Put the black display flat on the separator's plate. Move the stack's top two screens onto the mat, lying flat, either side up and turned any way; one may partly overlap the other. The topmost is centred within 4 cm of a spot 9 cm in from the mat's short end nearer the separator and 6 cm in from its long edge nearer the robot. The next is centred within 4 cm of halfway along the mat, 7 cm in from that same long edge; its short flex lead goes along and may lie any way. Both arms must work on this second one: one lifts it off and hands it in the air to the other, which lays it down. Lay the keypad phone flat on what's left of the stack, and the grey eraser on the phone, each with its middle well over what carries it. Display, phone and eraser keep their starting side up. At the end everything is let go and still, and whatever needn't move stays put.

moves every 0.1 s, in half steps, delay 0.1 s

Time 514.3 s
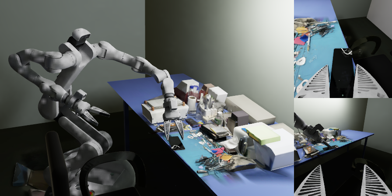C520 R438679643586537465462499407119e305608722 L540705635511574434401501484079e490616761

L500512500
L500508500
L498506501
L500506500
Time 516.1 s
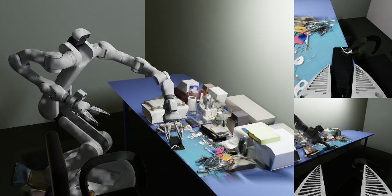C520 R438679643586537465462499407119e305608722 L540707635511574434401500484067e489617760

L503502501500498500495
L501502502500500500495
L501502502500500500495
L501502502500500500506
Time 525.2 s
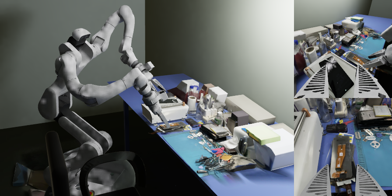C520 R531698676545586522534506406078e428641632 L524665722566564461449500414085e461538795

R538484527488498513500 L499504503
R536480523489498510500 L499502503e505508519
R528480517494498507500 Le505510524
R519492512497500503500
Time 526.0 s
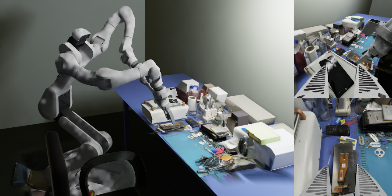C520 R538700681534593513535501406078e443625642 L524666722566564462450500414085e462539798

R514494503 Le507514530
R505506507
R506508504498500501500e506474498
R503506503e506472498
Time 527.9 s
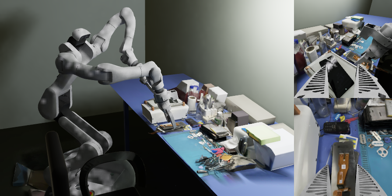C520 R539704682533594512535500406078e444619640 L524666722566564462450500414085e463542802

R506500498
R500508500
R499510498e500488496
R499510496e500488496
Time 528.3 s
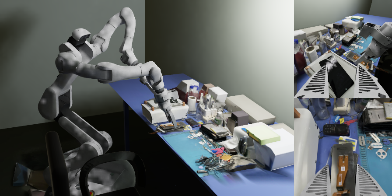C520 R540705682534593512534500406078e444617639 L524666722566564462450500414085e463542802

R504494500
R502498499500498500495
R500500500500498500495
R500500496498500501491
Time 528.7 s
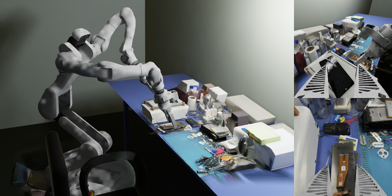C520 R540705682534593513535500406073e444616639 L524666722566564462450500414085e463542802

R500500496498500501491
R499500498500500500491
R499500498500500500491
R499500498500500500495
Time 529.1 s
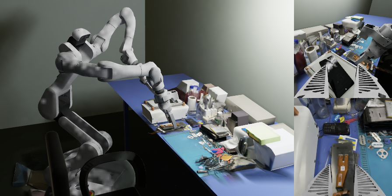C520 R540705682534593512535500406068e444616639 L524666722566564462450500414085e463542802

R500500500500500500495
R500500500500500500495
R500500500500500500506
hold
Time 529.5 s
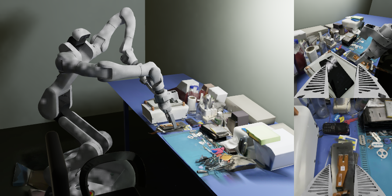C520 R540705682534593512535500406068e444616639 L524666722566564462450500414085e463542802

hold
R500476489500506500500
R501450480500512500500
R504456460502524499500
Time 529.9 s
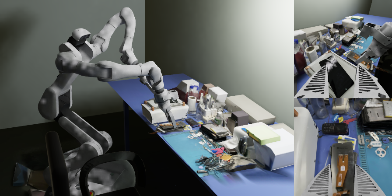C520 R540701680534593511531500405068e443615638 L524666722566564462450500414085e463542802

R505478445502532499500
R507496431500536500500
R508506429502534499500
R505508451502522499500
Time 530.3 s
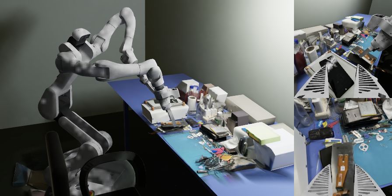C520 R542697668536593504509501400068e441614635 L524666722566564462450500414085e463542802

R505508449500524500500
R507504438501532502500
R504504454501522502500e494490489
R502506465500522500500e494488489
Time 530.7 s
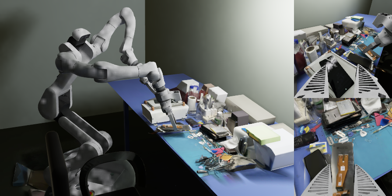C520 R542700658535594498492500400068e440615633 L524666722566564462450500414085e463542802

R510494464501530497500
R511500455499536498500
R506510457498536501500
R501524468500530500500e500494500
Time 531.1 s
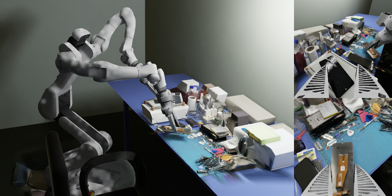C520 R544699650535593489469500405068e439614632 L524666722566564462450500414085e463542802

R501530478500522500500e502488499
R512508485499518498500
R509508495501510497500
R501516497500506500500
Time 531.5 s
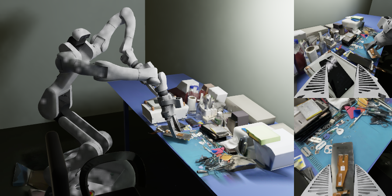C520 R544703646533593485458500409068e440613632 L524666722566564462450500414085e463542802

R497520497e503482501
R499516498e504474500
R513496500
R509500501501502497500
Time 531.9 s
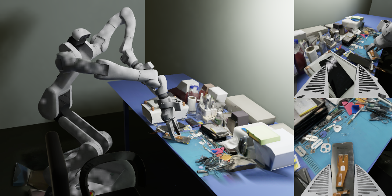C520 R544707646532593484457500410068e440612633 L524666722566564462450500414085e463542802

R502508499
R500510500500504500500e503486501
R498510501e503486501
R508492504
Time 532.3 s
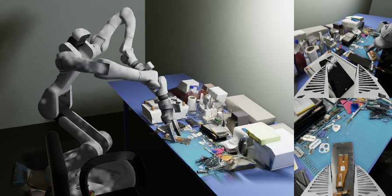C520 R543709645532593483455499411069e440611633 L524666722566564462450500414085e463542802

R503496503
hold
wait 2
R501502502
R501502502500500500515
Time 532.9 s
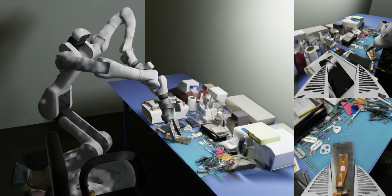C520 R544708645532593484455500411069e441610633 L524666722566564462450500414085e463542802

R500502500500500500515
R500500500500500500510e500484500
Re502482499
R507476502
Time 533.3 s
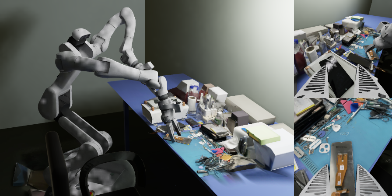C520 R544708646532593484455500411082e441608633 L524666722566564462450500414085e463542802

R500470500
R499460513500488500500
R501458525499476498500
R503470537499466498500
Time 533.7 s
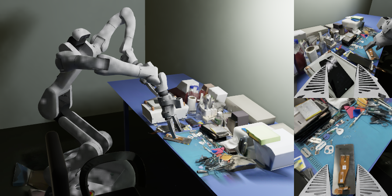C520 R544701649534593486462500407082e441605633 L524666722566564462450500414085e463542802

R503484542499462498500
R500494547499460498500
R500500551499460498500
R497502556500462500500
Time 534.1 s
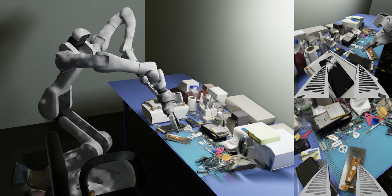C520 R546699657539592495486500401082e440602632 L524666722566564462450500414085e463542802

R497500567501460502500
R500492568500460500500
R498486565500462500500
R497484561500460500500
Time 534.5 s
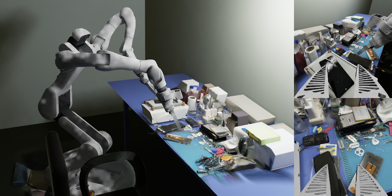C520 R547697671540591507518500402082e443600636 L524666722566564462450500414085e463542802

R499486554498462501500e515496522
R497492531499478503500e510500516
R489510528500480504500
R491514529499476503500
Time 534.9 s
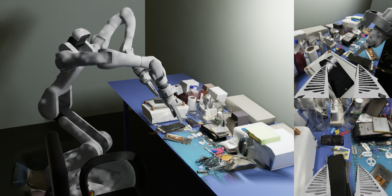C520 R548694680538591515538500407082e445599639 L524666722566564462450500414085e463542802

R491512529501478502500
R495516517500486500500
R496520506498492501500
R491522505
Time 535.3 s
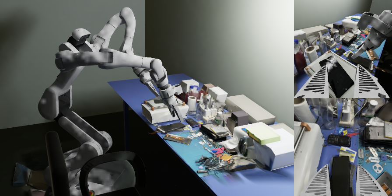C520 R548696684537591519547499412082e445599640 L524666722566564462450500414085e463542802

R491522503501496502500
R492520501
R492520501499496503500
R492520501
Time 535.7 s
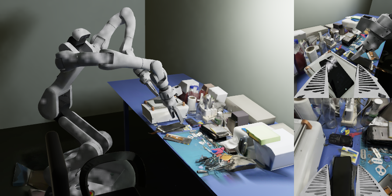C520 R548698685537591520550499413082e446601641 L524666722566564462450500414085e463542802

R492520503499496503500
R491516499
R491512499
R492510496
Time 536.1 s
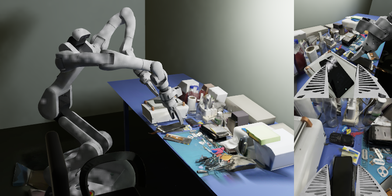C520 R548699685536591520551499414082e446601641 L524666722566564462450500414085e463542802

R492510496
R492510496
R492510496
R496504500
hold
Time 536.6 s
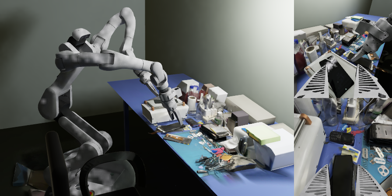C520 R547701685535591520551499414082e446601641 L524666722566564462450500414085e463542802

hold
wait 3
R500508500502498499500
R502516499
R500518494500498500500
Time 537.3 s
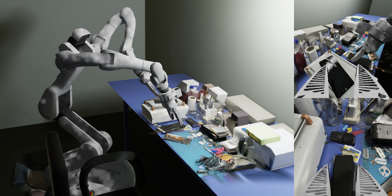C520 R548701685536591521552500414082e446601641 L524666722566564462450500414085e463542802

R498518494
R499516498
R497516499
R497516499
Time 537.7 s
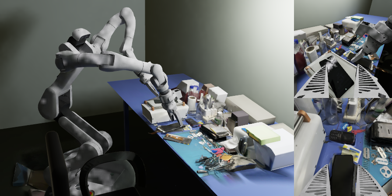C520 R548704685535591522552500415082e446603641 L524666722566564462450500414085e463542802

R497518497
R499518496
R499512496498500501494
R499508496498500501494
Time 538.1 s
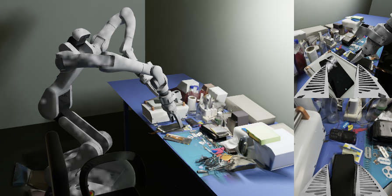C520 R548705685535591522552500415079e446604641 L524666722566564462450500414085e463542802

R499506496498500501488
R498506494498500501488
R496506495498500501488
R496506495498500501488
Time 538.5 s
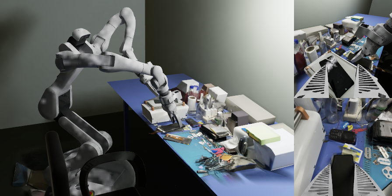C520 R548705685535591521552500415066e446604641 L524666722566564462450500414085e463542802

R497506497500500500494
R497506497501500502494
R496506495499500503494
R497506497498500501504
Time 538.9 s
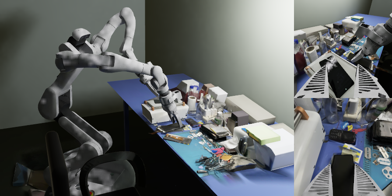C520 R548705685535591522552500415066e446604641 L524666722566564462450500414085e463542802

R495506498
R495506498
R495506498
R495504498
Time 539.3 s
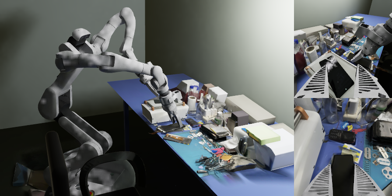C520 R548706685536591521553499415066e446604641 L524666722566564462450500414085e463542802

R495504498
R495506498
R494476489499506503500
R494446483499510503500
R500448487500508500500
R502456476499520498500 L500500470503504508500
R499456462500532500500 L501500440504506516500e505506509
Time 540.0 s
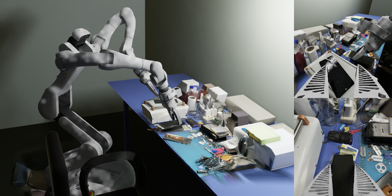C520 R547699683536591519546500411066e445600640 L524665721565565461449500414085e463542802

R499468468500522500500 L503502461502504512500e510514516
R500480472500518500500 L502512465502498510500
R499482473501522502500 L503510444504496511500
R502480470500524500500e495508491 L503516439504496511500
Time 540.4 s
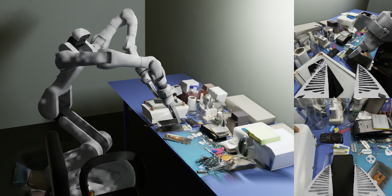C520 R546694676538592512528500404066e444599637 L524664707559571461448496415085e465543799

R505478468500526500500e495510493 L501524440505492507500e535516432
R498488467501526502500 L499528439503488501500
R503486467501526502500 L499530439500488500500
R509482473500526500500 L494532438498488494500
